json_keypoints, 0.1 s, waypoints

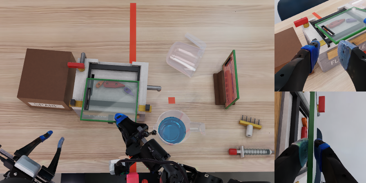R 209 34 149, 75 65 -12, 16 0 99, 5. L 152 164 211, 85 -50 -15, -52 -83 -18, 23. Camera 44 -13 896, 29 0 -96, -1 -100 0
{"right": {"points": [119.4, -44.5, 163.9, 207.3, 33.6, 136.8, 211.4, 33.6, 161.4]}, "left": {"points": [50.1, 224.5, 228.3, 141.0, 146.2, 206.9, 163.5, 181.9, 214.5]}}

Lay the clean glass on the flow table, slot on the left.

{"right": {"points": [120.7, -44.9, 164.7, 209.3, 33.1, 141.0, 212.6, 32.8, 160.7]}, "left": {"points": [50.0, 224.4, 228.2, 140.9, 146.0, 206.6, 163.6, 182.2, 214.6]}}
